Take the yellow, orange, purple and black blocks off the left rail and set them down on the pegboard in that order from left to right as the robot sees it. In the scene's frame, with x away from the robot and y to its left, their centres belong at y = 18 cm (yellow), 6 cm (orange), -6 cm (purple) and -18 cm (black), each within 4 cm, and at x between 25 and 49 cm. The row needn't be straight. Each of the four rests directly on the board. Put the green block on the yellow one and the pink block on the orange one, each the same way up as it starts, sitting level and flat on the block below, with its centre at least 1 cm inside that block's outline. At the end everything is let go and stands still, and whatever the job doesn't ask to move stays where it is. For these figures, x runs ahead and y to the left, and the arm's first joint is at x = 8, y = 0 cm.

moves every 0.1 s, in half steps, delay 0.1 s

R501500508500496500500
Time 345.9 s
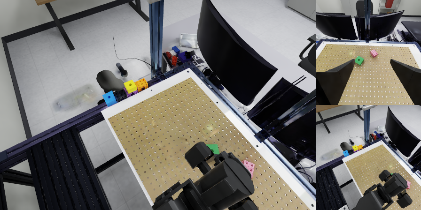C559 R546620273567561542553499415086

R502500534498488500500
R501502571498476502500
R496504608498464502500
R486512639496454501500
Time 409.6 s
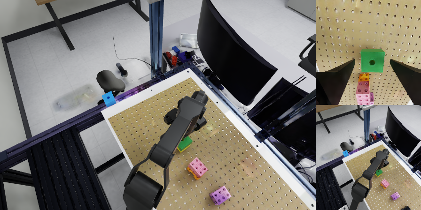C559 R525671312496600505582501558085

R500492500
hold
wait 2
R501494496502502500500
R500480486504508497500
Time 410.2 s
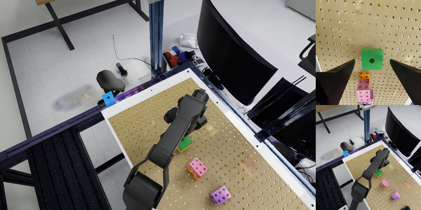C559 R525669312496600505582500558085

R502462470509516493500
R500444456515522492500
R500436441517528490500
R495436433520532488500
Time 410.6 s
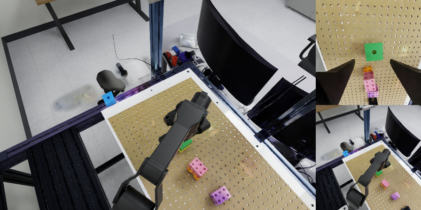C559 R524661306502599513588493548085

R491444426520534488500
R487452428522534489500
R485462431521530491500
R486474440517526492500
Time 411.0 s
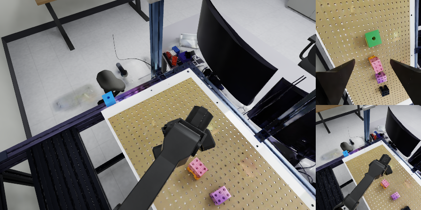C559 R522650292514596525595480524085

R488484452513520494500
R491492473509512495500
R497496490504506499500
hold
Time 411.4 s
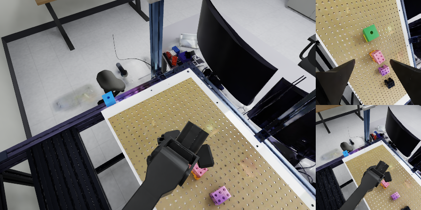C559 R520647284521593531596474511085

hold
hold
hold
hold
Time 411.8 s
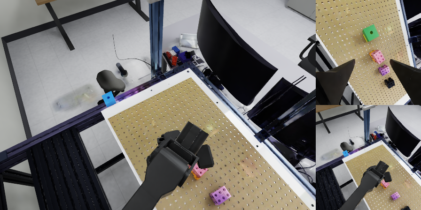C559 R520646284522593531596474511085

hold
hold
hold
hold
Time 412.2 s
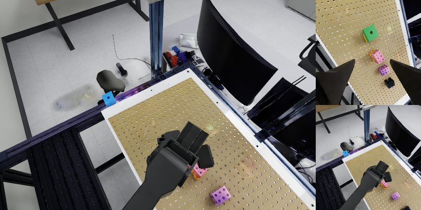C559 R520646284522593531596474511085

hold
hold
hold
hold
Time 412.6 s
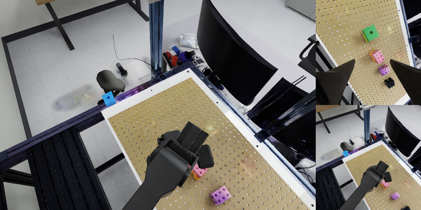C559 R520646284522593531596474511085

done
